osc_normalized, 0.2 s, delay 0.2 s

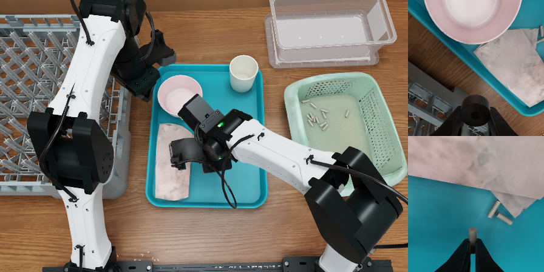R 275 16 57, 15 17 -97, 97 15 18, 4. L 392 158 158, -13 -11 -99, -70 -70 17, 21. Camera 9 19 868, 36 1 -93, -2 -100 -1

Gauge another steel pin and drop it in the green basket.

[0.098, 0.085, 0.037, 0.366, -0.118, -0.218, 1.00, 0.000, 0.000, 0.000, 0.000, 0.000, 0.000, 1.00]
